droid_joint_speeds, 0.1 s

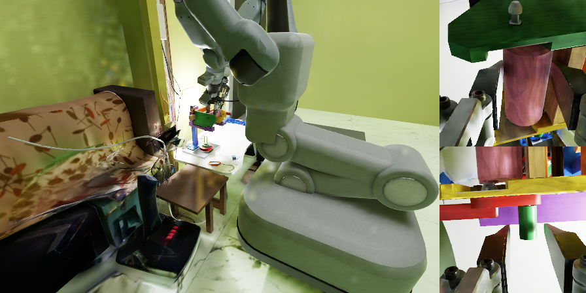R joints -86 -65 41 129 88 -12 -29, 312 -138 237, 2 25 -97, 100 -7 0, 26. L joints -76 -77 100 -134 69 -29 14, 298 -42 230, 26 -27 -93, 96 -5 29, 33. Camera -223 800 567, 44 -77 -46, -87 -49 -1

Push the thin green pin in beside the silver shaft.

[0.29, 0.05, -0.07, -0.01, -0.02, -0.03, -0.29, 0.74, 0.00, 0.00, 0.00, 0.00, 0.00, 0.00, 0.00, 1.00]
